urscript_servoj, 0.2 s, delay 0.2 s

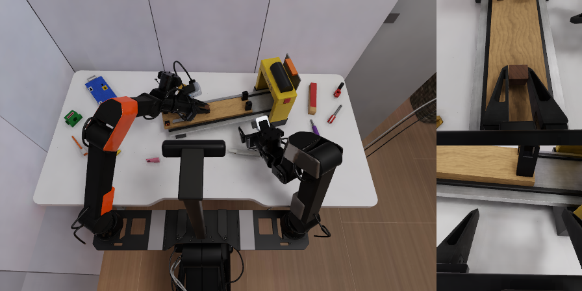R joints 29 104 -8 -76 -14 0, 335 -187 65, 90 25 -36, 29 -96 6, 97. L joints -30 123 -81 -4 -38 30, 396 -15 84, 20 -83 -52, -97 -23 0, 20. Camera -178 -37 896, 46 -2 -89, -1 -100 2
servoj([0.5131, 1.8102, -0.1445, -1.3311, -0.2366, 0.0034]) # right
rq_move(0) # right
servoj([-0.5297, 2.1460, -1.4072, -0.0779, -0.6682, 0.5171]) # left
rq_move(202) # left

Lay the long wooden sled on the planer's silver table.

servoj([-0.5286, 2.1512, -1.3544, -0.1586, -0.6748, 0.4928]) # left
rq_move(255) # left
